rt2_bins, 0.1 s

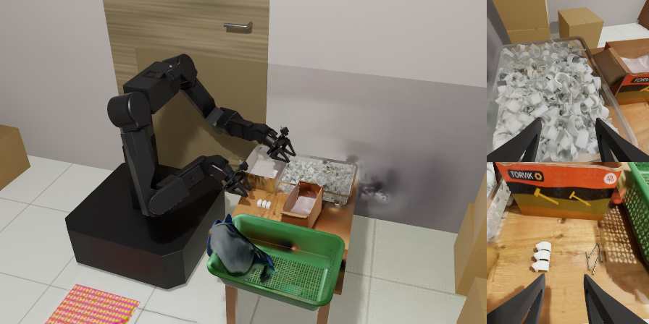R 425 -76 95, 79 0 -61, 0 -100 0, 41. L 540 162 142, 86 -19 -47, -21 -98 0, 56. Camera 911 -1466 1249, -28 78 -56, 94 34 0

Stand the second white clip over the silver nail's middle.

0 127 124 131 127 127 132 148 128 128 128 128 128 128 111
